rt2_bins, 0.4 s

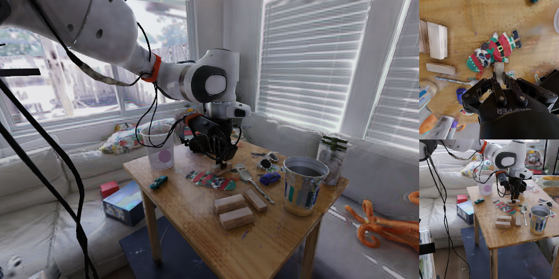R 616 -4 35, 0 0 -100, 20 98 0, 23. Camera 203 -382 355, 64 67 -38, 71 -70 -3

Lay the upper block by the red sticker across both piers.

0 125 125 151 128 127 141 255
